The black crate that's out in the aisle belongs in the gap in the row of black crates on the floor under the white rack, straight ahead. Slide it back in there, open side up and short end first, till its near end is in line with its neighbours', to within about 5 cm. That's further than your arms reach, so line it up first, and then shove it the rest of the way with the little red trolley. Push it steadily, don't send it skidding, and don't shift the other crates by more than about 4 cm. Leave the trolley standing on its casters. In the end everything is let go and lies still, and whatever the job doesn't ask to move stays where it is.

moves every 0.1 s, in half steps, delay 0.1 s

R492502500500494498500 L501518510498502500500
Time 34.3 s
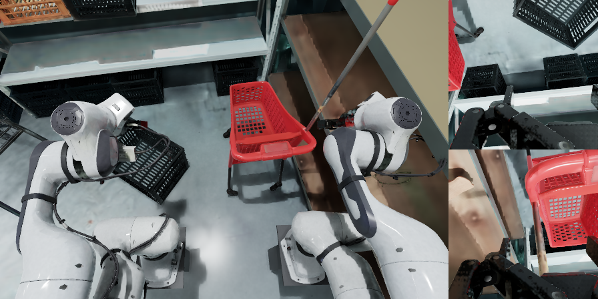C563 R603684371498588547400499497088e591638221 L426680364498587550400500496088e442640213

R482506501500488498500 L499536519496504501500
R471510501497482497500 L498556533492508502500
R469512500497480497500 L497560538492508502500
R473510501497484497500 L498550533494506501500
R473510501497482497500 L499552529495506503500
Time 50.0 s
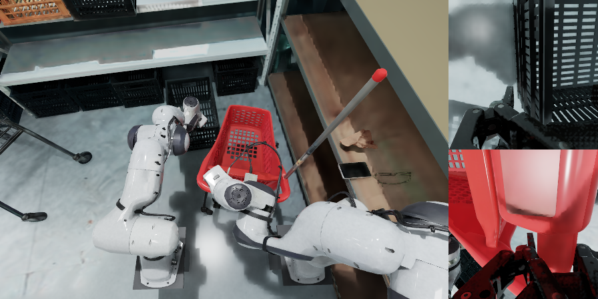C563 R499734327480591535485532407036e598616256 L457826457491598519484480597088e449689356

L490436468
L484442463
L480446462
R497500497 L482442463
R494498493500496500490 L482440463
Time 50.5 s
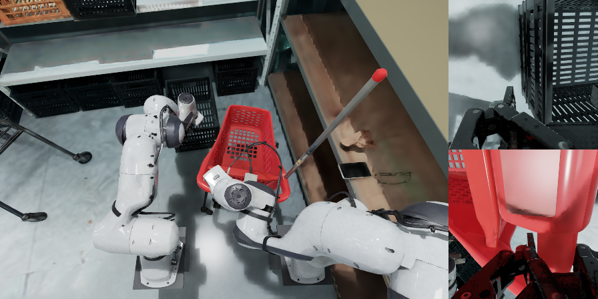C563 R499734327480591535485533407036e598616256 L453810449491598519484480597088e447669353

R493498489 L484444463
R490496486500492500490 L482444461
R490498484500490500490 L482444461
R489500482500490500490 L482442461
R487500481500490502490 L482442463
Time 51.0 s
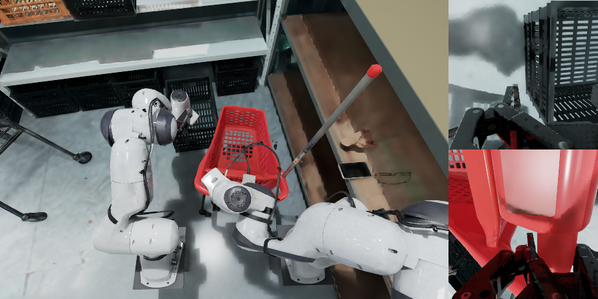C563 R497734324478591534490533406036e599615257 L449797441491598519484480597088e444654347

R486500479499488502490 L482444463
R486502477498486500490 L482446463
R484502479498488500490 L480444462
R483502480500490500490 L480444462
R485504481500490500490 L480446462
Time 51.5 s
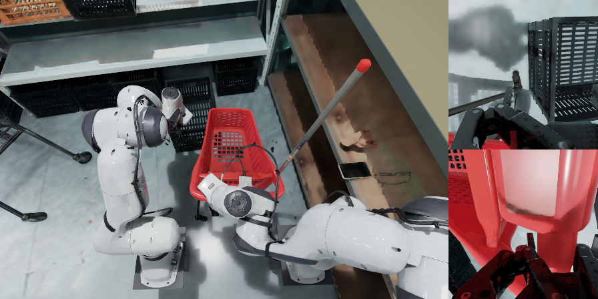C563 R494733319474591531501533406036e600615258 L443780431491598519484479596088e441639336

R483504482500488500490 L476446463
R479502483498488500490 L474446461
R478500485498488500490 L472448462
R476500485499488502490 L472450462
R476502487500486502490 L470452464
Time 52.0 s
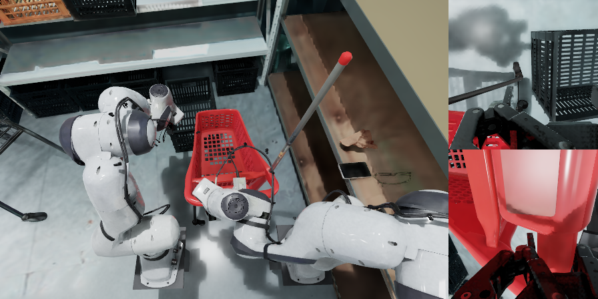C563 R490733315472592528511533406036e599614261 L436768423491598519484479596088e438628325

R477504489500486502490 L468452465
R473500492500488500490 L464454464
R470500495498488500490 L464454464
R470502495498488500490 L462456464
R467504500498488500490 L460456465
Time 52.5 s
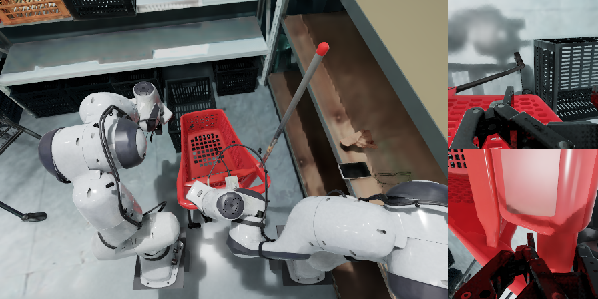C563 R483733312468591525523533408036e595613266 L425754413491598519484479596088e437620310

R464502505500490502490 L458460465
R463502507500490502490 L457460468
R461502518500490502490 L457462468
R460500522498492500490 L455464468
R463502526 L453466469
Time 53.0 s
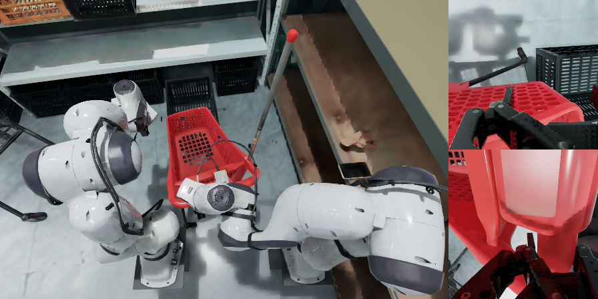C563 R475734314466591522531533411036e588612272 L415744406491598519484479597088e437615299

R471504532 L451468469
R475508531 L450468471
R476508529 L450468471
R474508529 L450468471
R477508531 L451468469
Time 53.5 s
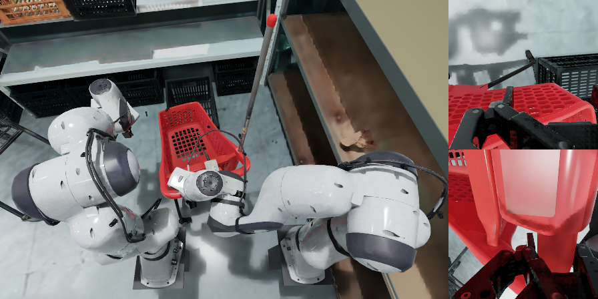C563 R466733323465591521533533411036e580612280 L399735398491598519484479597088e438613290

R480508534500502500490 L449470470
R481508538500504500490 L450470471
R479508538 L450470473
R478506534498504500490 L448468474
R478508536498504500490 L450468471
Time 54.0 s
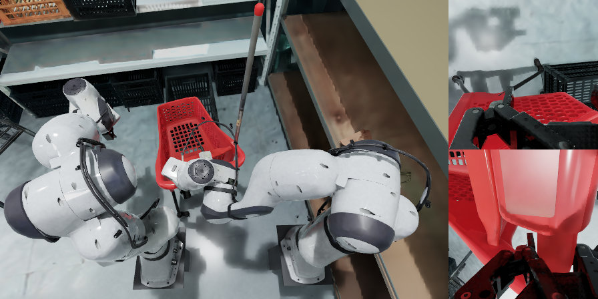C563 R461733332465591522531533411036e575613288 L385727390491598519484479596088e439612283

R478508536 L450468471
R482510534498504500490 L454470474
R480510542498504500490 L462474479
R477508549498506500490 L467478484
R477508555 L481486490
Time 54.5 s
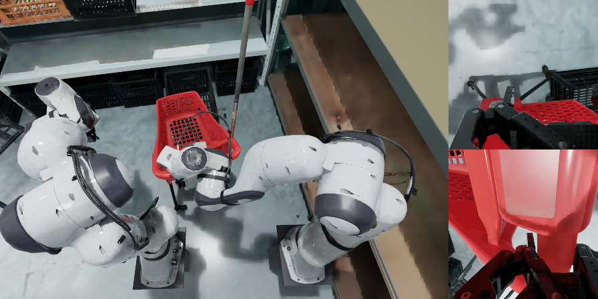C563 R455732343465591523528533410036e571616295 L372720384491598519484480597088e439611279

R481510548 L495494497
R488512534500502498490 L507500502
R491510521
R492508517
R494508516
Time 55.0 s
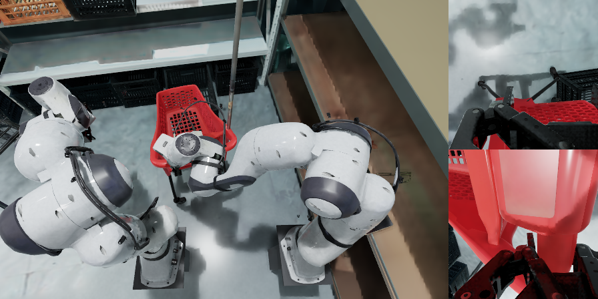C563 R452733354466591524527533410036e567618302 L370718383491598519484480597088e438611279

R496510516
R497510513
R496510509
R496510507
R496510509
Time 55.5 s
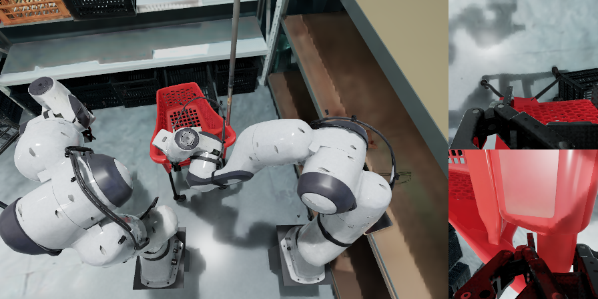C563 R451732358467591524527534410036e566619304 L370719383492598519484480597088e438611279

R498510507
R499512502
R499512496
R498510492
R498510492
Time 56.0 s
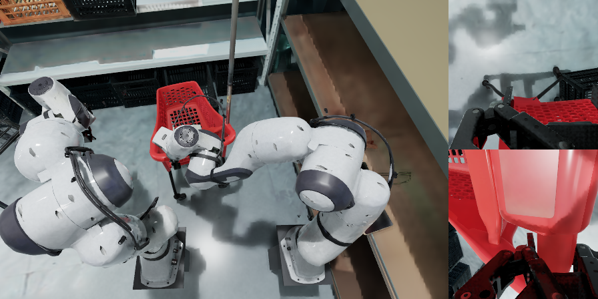C563 R450732360467591524527534410036e565620305 L371718383492598519484480597088e438611279

R498510492
R500510494
R501506498
R504504499
R502504500
R502504500
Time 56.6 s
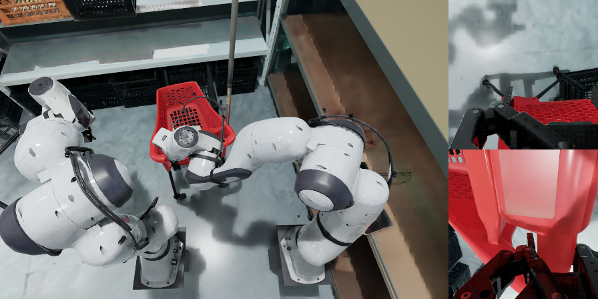C563 R450733360466591523527533409036e565620306 L371718383492598519484480597088e438611279

hold
hold
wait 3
R500500500500504500490
R502500501500506500490
R505498503500510500490
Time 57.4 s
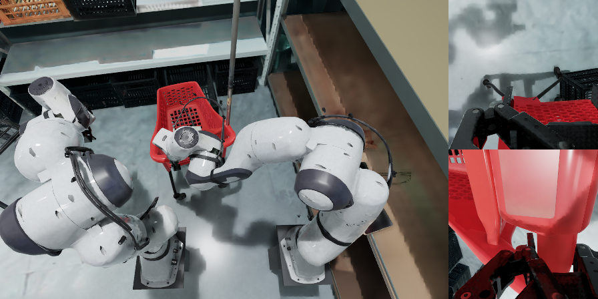C563 R450734359467591523525533409036e565620306 L371718383492598519484480597088e438611279

R505498503500510500490
R507498511500512500490
R508496516502512500490
R503496536501510498490
R499498552501508498490
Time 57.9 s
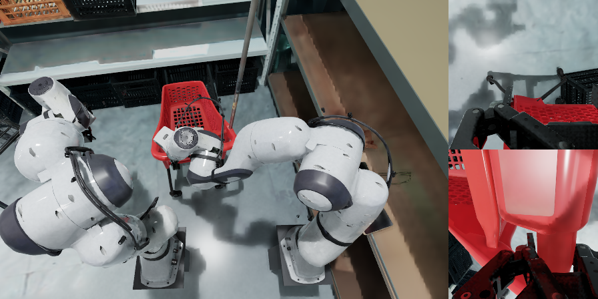C563 R451734362468591526517532407036e564620306 L371718383492598519484480597088e438611279

R491498562
R488498565
R487500557
R485498553
R482494552
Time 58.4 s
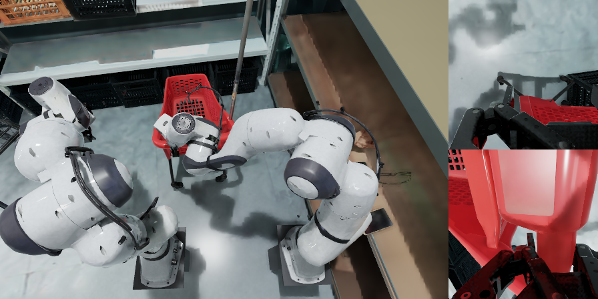C563 R449734377470591527514533407036e562624313 L371718383492598519484480597088e438611279

R483496556
R483496556
R483498556
R485498555
R485496555
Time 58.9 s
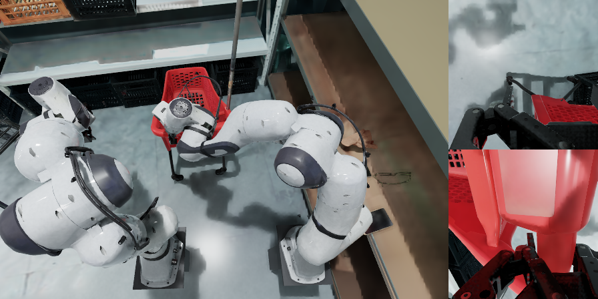C563 R446734390470591527514533407036e559629320 L371718383492598519484480597088e438611279

R485496555
R483496554
R483498554
R483498554
R485498555
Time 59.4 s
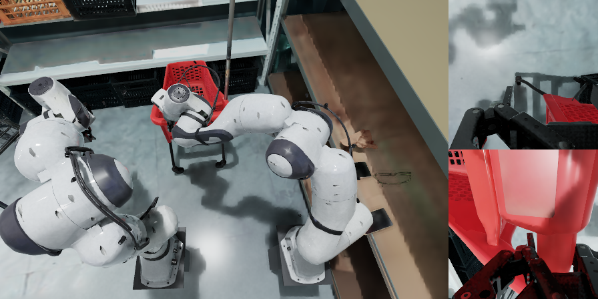C563 R443734406470591527514533407036e555637328 L371718383492598519484480597088e438611279

R483498556
R483496554
R483496554
R483496554
R483498556
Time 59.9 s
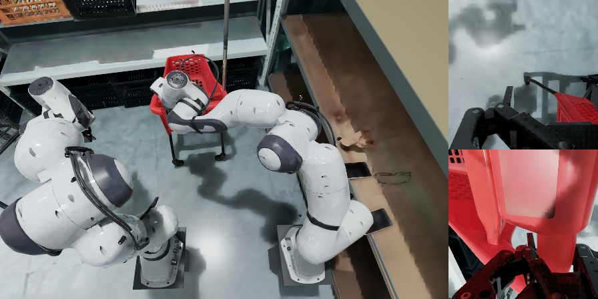C563 R440734420470591527514533406036e552646335 L371718383492598519484480597088e438611279

R483498556
R483498556
R483498554
R480498552
R481498546
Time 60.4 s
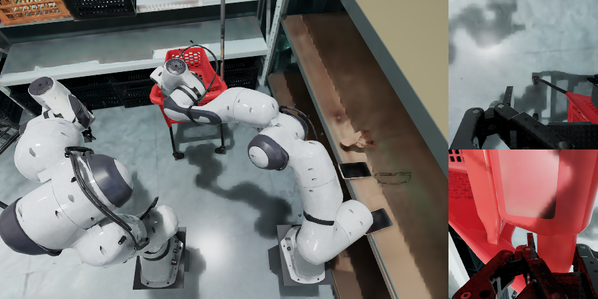C563 R437734435470591527514533407036e547659340 L371718383492598519484480597088e438611279

R484498541
R486498528
R488496519
R491498498
R496498483
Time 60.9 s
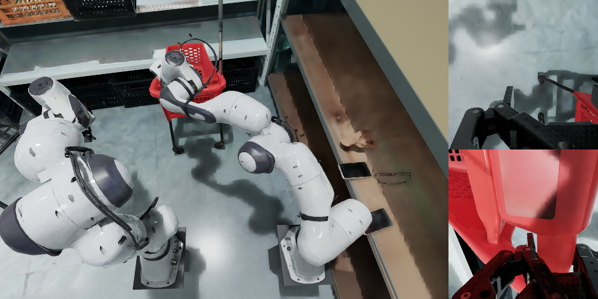C563 R435734443470591527514533406036e542674343 L371718383492598519484480597088e438611279

R500498467
R502494458
R498490459
R495490464
R493492479500498500540
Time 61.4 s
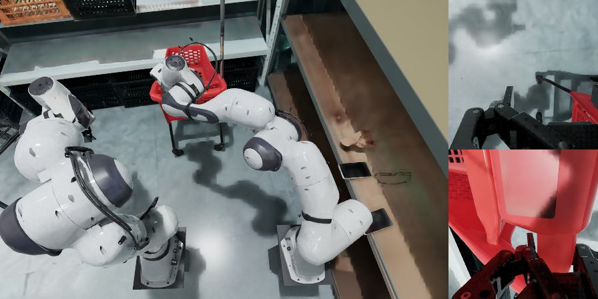C563 R436735438470592527514533406036e545664341 L371718383492598519484480597088e438611279

R494494491500498502540
R495492495499500502540
R500500500500500500540
R500500500500500500536
R498510499500500500527
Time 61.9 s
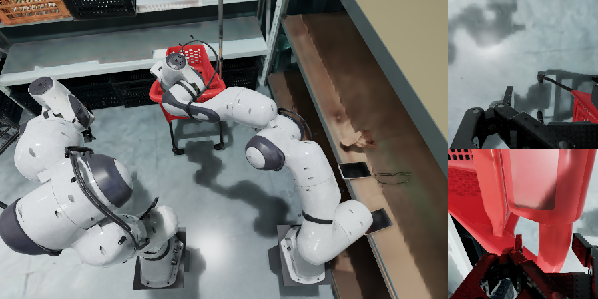C563 R436731439469590529512534407066e546662341 L371718383492598519484480597088e438611279

R499512494500500498518
R498522484497498497509
R497520486
R499520488
R499520488
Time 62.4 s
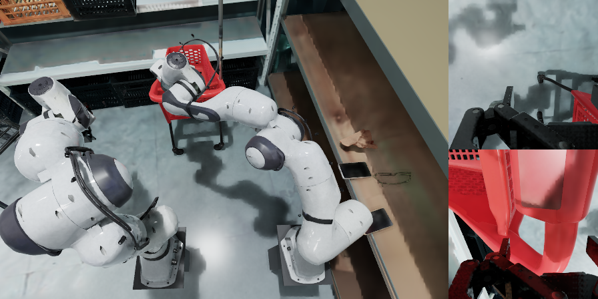C563 R436729440468590530511535407088e546662341 L371718383492598519484480597088e438611279

R498514490
R497506497
R500504498
hold
hold
hold
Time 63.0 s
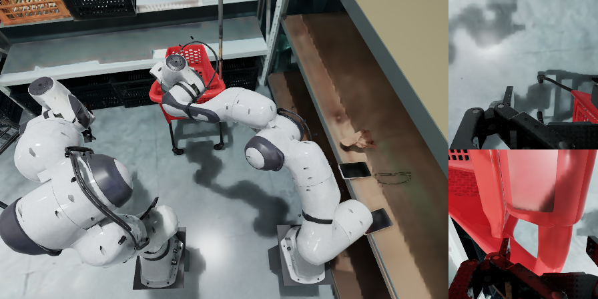C563 R436732438469591529512534407088e546661341 L371718383492598519484480597088e438611279

hold
R505486495
R510470489
R519446479
R526434471
R528434456
R528438446
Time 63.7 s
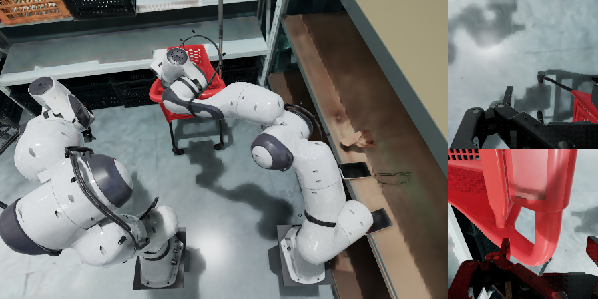C563 R440720434469590529513535407088e550651337 L371718383492598519484480597088e438611279

R525446436
R525450434
R521462443
R517470452
R509486477
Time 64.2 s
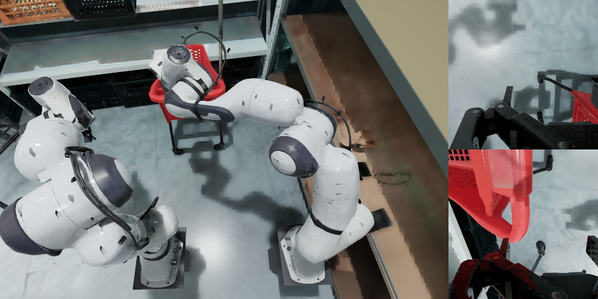C563 R445707419469591529513534407088e558635328 L371718383492598519484480597088e438611279

R504498493
R500504502
hold
hold
hold
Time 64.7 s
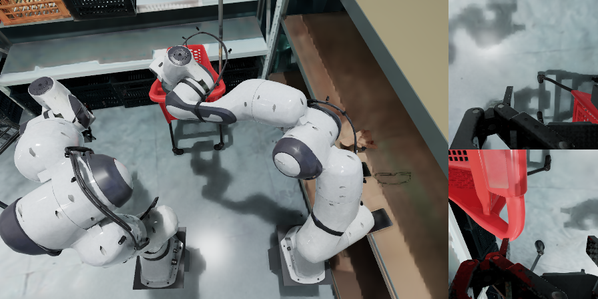C563 R446706418469591529512534407088e560633326 L371718383492598519484480597088e438611279

hold
hold
hold
hold
hold
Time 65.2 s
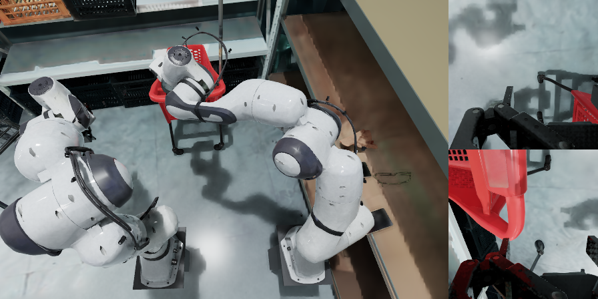C563 R446706417469591529513534407088e560633326 L371718383492598519484480597088e438611279

hold
hold
hold
hold
hold
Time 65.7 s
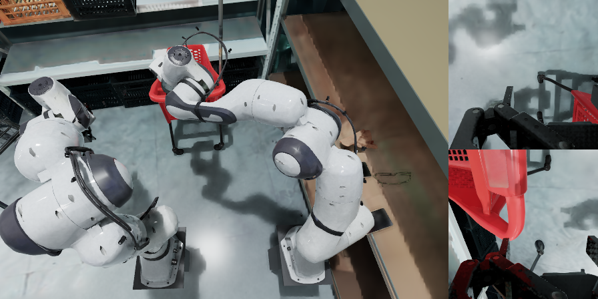C563 R446706417469591529513534407088e560633326 L371718383492598519484480597088e438611279

done
